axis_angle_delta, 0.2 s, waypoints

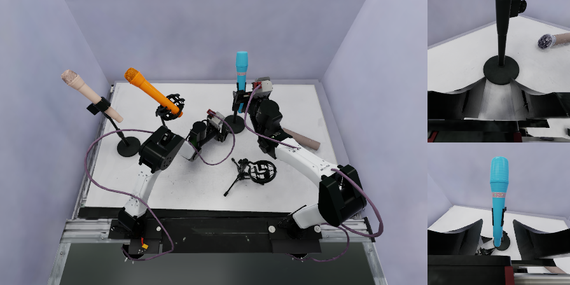R 438 -108 317, 97 23 6, 24 -97 -6, 74. L 472 -46 40, 70 -70 -12, -71 -71 2, 56. Camera -156 9 966, 50 0 -87, 0 -100 0

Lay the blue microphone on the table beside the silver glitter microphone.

right position: 0.1 0.0 1.0; rotation: 0.80 -0.59 0.00 1.9; gripper: 7.4
left position: 0.4 -0.8 2.8; rotation: -0.71 -0.68 -0.20 5.0; gripper: 5.6
